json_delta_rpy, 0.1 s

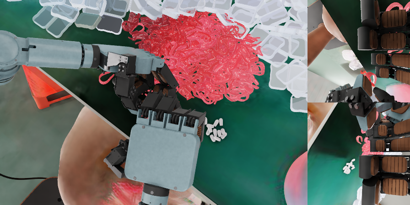R 463 -26 80, 42 10 -90, -90 -4 -43, 7, tips -71 -82 99, -69 -100 104, -44 -103 98, -14 -82 62, 5 -92 53. L 460 3 62, -69 -50 -52, 71 -33 -63, 17, tips -68 82 99, -72 115 108, -44 112 100, -12 82 62, 8 92 53. Camera 287 -141 756, 27 20 -94, 62 -79 1

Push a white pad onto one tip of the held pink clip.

{"right": {"position": {"x": 0.1, "y": 0.8, "z": 0.1}, "grip": 0.04}, "left": {"grip": 0.10}}
